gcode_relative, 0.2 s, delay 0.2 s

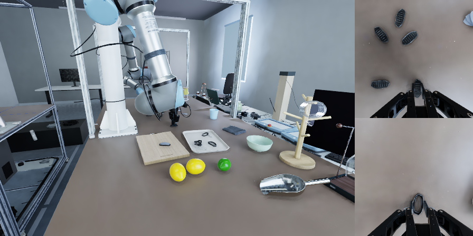R 405 -64 16, 0 0 -100, 18 -98 0, 36. L 361 228 13, 0 0 -100, 96 -28 0, 21. Camera 49 -1247 464, 29 91 -31, 95 -31 0

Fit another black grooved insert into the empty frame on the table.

T1 G91 G1 X-2.0 Y0.1 Z4.4 A0.8 B-3.7 C-0.1 S42.3
T2 G91 G1 X0.0 Y0.0 Z0.0 A0.0 B0.0 C0.0 S0.0
